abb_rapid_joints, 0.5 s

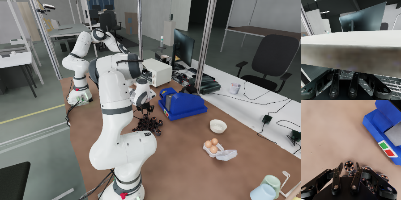R joints 78 27 -22 -128 33 169 -19, 369 -40 54, 20 23 -95, 74 -67 0, 53. L joints 35 43 -35 -118 160 123 -148, 736 597 97, 90 33 -28, 34 -94 -1, 43. Camera -126 -927 853, 43 71 -55, 86 -52 0
T_ROB_R: MoveAbsJ [78.2,27.1,-22.0,-127.5,32.9,168.6,-18.6], vmax, fine, tool0;
T_ROB_R: g_MoveTo 53.1;
T_ROB_L: MoveAbsJ [35.4,42.8,-35.2,-118.3,159.6,123.5,-147.6], vmax, fine, tool0;
T_ROB_L: g_MoveTo 43.4;

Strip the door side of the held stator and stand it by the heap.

T_ROB_R: MoveAbsJ [82.9,16.3,-29.9,-130.2,22.4,160.0,-17.8], vmax, fine, tool0;
T_ROB_R: g_MoveTo 53.0;
T_ROB_L: MoveAbsJ [37.3,34.0,-38.5,-132.4,156.4,118.6,-151.5], vmax, fine, tool0;
T_ROB_L: g_MoveTo 3.3;
